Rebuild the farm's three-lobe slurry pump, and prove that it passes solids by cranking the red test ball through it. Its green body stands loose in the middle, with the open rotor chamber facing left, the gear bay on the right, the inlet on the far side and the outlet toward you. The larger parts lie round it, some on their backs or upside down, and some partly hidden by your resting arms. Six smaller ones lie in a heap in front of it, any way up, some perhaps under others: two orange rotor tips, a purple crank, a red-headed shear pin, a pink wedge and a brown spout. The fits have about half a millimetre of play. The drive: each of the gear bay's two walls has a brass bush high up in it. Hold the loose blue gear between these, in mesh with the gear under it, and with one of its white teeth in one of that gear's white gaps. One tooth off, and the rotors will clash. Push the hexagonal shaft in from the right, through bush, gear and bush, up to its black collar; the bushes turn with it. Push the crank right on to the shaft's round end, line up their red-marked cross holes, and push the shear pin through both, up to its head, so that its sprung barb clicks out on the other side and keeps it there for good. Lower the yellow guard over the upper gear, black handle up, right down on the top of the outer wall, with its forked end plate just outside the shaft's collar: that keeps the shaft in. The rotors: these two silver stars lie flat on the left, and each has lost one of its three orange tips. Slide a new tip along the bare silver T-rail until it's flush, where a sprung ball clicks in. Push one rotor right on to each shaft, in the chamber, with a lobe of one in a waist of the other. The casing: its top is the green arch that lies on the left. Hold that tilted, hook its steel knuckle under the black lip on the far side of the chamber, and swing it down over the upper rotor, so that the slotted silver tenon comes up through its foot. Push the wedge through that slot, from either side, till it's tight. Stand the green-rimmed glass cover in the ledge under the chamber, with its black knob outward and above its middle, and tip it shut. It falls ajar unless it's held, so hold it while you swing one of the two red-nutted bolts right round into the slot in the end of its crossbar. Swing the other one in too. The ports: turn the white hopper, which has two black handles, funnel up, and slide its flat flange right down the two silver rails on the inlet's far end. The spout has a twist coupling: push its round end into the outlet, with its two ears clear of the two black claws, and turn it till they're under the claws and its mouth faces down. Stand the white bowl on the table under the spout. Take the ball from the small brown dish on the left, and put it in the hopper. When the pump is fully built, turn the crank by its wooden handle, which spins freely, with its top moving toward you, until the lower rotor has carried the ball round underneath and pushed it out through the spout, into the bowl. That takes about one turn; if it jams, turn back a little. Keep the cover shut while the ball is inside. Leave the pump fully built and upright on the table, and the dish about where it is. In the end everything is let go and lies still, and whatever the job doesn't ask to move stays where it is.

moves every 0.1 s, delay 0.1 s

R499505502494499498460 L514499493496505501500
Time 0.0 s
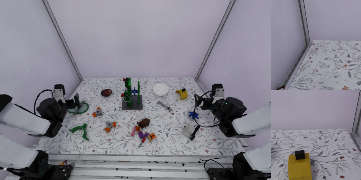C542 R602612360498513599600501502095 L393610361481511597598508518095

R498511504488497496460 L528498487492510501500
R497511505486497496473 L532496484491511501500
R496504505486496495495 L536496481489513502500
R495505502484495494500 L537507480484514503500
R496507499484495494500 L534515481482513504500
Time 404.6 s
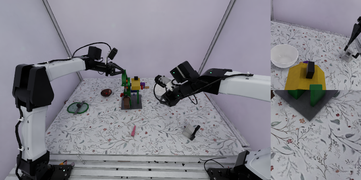C542 R534602341462582542572497570048 L482582379597522494500474404012

L502523508498495504490
L501521507498496504490
L501522506498496504490
L500521506497496504490
L500521506497496504490
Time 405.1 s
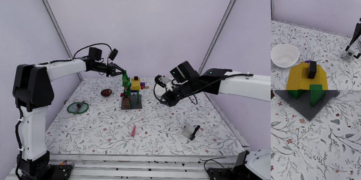C542 R534602341462582542572497570048 L482582380597522495501474403012

L500519505497497504490
L501514504498498503490
L501508502
L500503500
hold
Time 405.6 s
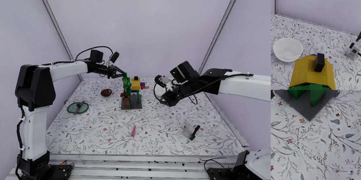C542 R534602341462582542572497570048 L482587381597525498505472404012

hold
L500501502
L500502505501500501490
L500502506
L501502508
L501502509501499500490
L500502508
L500502507
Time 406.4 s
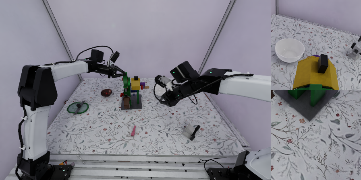C542 R534602341462582542572497570048 L482587383597525498505473404012

L500502506
L500502506
L500502506
L500502506
L500502506
L500502506
L500501504
L500501504
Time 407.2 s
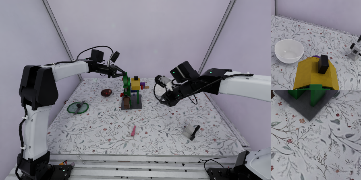C542 R534602341462582542572497570048 L482587383597524497504472404012

L500501504
L500501504
L500501504
L500501503
L500501503
L500501503
L500501503
L500501503
L500501503
L500502502503498501490
L500502500505498501490
L500503499507498502490
L500504498509498502490
L501505497510498502490
L501505497511498502490
